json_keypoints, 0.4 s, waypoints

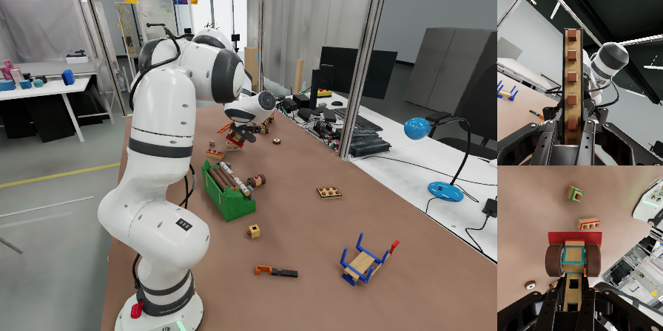R 426 100 237, 4 79 -61, -73 44 53, 32. L 460 88 292, -40 -89 22, -71 45 54, 32. Camera 53 -936 716, 30 79 -53, 93 -36 0
{"right": {"points": [422.0, 5.0, 310.6, 445.3, 88.6, 223.8, 407.2, 111.4, 251.2]}, "left": {"points": [507.6, 194.9, 265.6, 441.6, 99.6, 306.2, 478.6, 76.2, 277.7]}}

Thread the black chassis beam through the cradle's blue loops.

{"right": {"points": [422.2, 4.9, 310.6, 435.3, 94.6, 231.0, 417.3, 105.3, 243.9]}, "left": {"points": [507.5, 195.0, 265.6, 453.0, 92.5, 297.4, 467.3, 83.4, 286.4]}}
